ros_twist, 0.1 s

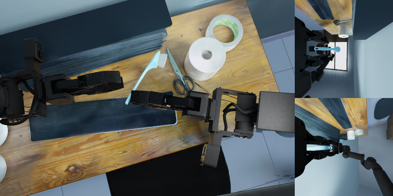R 285 48 234, 43 90 -1, 0 1 100, 15. L 335 78 236, -11 -99 2, 1 2 100, 46. Camera 178 52 875, 15 -4 -99, -28 -96 0

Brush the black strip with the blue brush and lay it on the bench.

right_twist: {linear: {x: -0.010, y: 0.004, z: -0.001}, angular: {x: 0.00, y: 0.00, z: 0.00}}
right_gripper: {position: 0.000}
left_twist: {linear: {x: -0.012, y: -0.093, z: 0.003}, angular: {x: -0.03, y: 0.01, z: -0.02}}
left_gripper: {position: 0.045}
